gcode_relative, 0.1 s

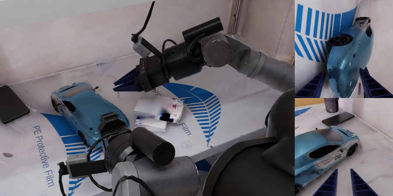R 547 123 57, 51 78 -37, 84 -54 1, 24. L 410 225 43, 89 -5 -46, 45 -4 89, 62. Camera -61 405 553, 66 -41 -63, -53 -85 0

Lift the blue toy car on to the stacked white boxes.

T1 G91 G1 X-0.6 Y2.1 Z-1.1 A0.2 B0.3 C0.0 S20.0
T2 G91 G1 X0.3 Y-1.2 Z-0.6 A0.2 B0.3 C2.8 S61.9
